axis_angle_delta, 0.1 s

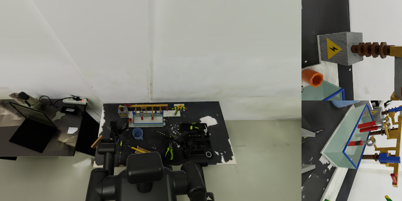R 336 -239 126, 70 53 -48, 59 -81 -3, 47. L 463 216 107, 80 -14 -58, -15 -99 3, 107. Camera 44 -28 1300, 46 -3 -89, -6 -100 0

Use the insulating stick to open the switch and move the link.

right position: -5.0 3.5 -1.1; rotation: 0.26 -0.15 0.95 7.8; gripper: 4.6
